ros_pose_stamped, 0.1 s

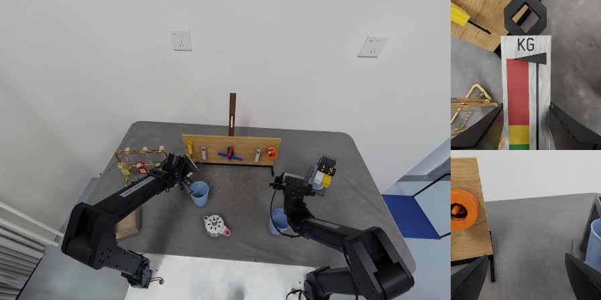R 386 -254 154, 95 -21 -24, -22 -98 1, 69. L 380 219 122, 62 -1 -79, -58 -68 -45, 40. Camera -101 2 845, 67 4 -75, 7 -100 1
right_pose: {position: {x: 0.3864, y: -0.2537, z: 0.1537}, orientation: {x: 0.782, y: -0.084, z: 0.614, w: 0.070}}
right_gripper: {position: 0.0687}
left_pose: {position: {x: 0.3800, y: 0.2194, z: 0.1218}, orientation: {x: -0.864, y: 0.383, z: -0.301, w: 0.127}}
left_gripper: {position: 0.0396}

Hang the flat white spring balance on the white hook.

right_pose: {position: {x: 0.3517, y: -0.3071, z: 0.1485}, orientation: {x: 0.776, y: -0.150, z: 0.602, w: 0.116}}
right_gripper: {position: 0.0690}
left_pose: {position: {x: 0.4153, y: 0.1667, z: 0.1800}, orientation: {x: -0.799, y: 0.344, z: -0.461, w: 0.176}}
left_gripper: {position: 0.0283}
